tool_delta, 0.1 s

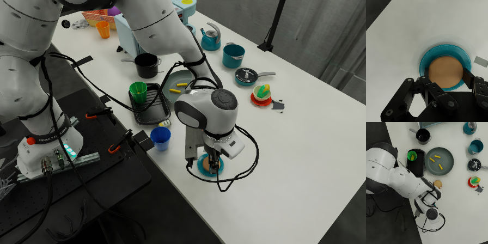R 109 771 414, 1 100 0, 3 0 100, 64. Camera 791, 0 78 62, 100 0 0

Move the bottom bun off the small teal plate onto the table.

R517525475500501521460
